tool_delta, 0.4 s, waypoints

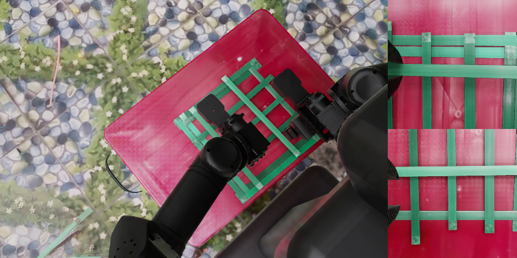R 256 1168 290, -7 99 13, 75 -3 66, 31. L 105 1183 216, 0 100 0, 76 0 65, 14. Camera 1230, 0 97 23, 100 0 0

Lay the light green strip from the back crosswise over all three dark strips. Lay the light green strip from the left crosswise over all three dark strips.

R503530473502516501501 L504533510500499498493
